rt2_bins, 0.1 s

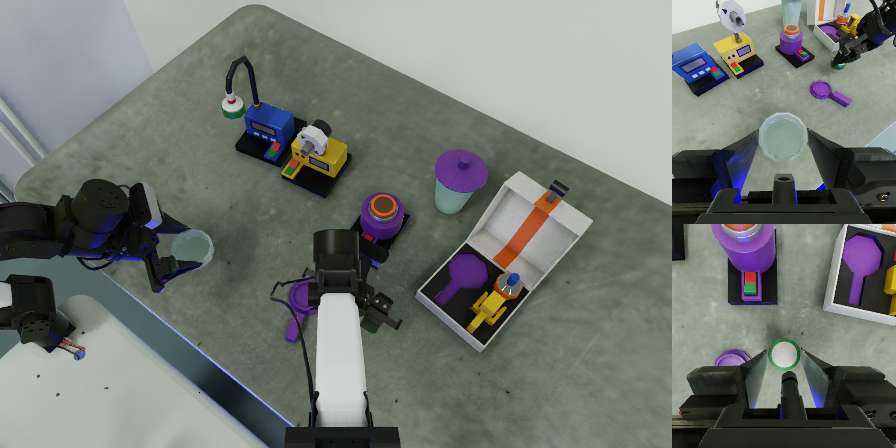R 342 -98 49, 38 1 -93, 5 -100 1, 45. L 232 169 110, 60 -35 -72, -51 -86 -1, 66. Camera 80 -241 821, 40 29 -87, 59 -81 0

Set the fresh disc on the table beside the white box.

0 130 125 122 129 128 125 157 128 128 128 128 128 128 94
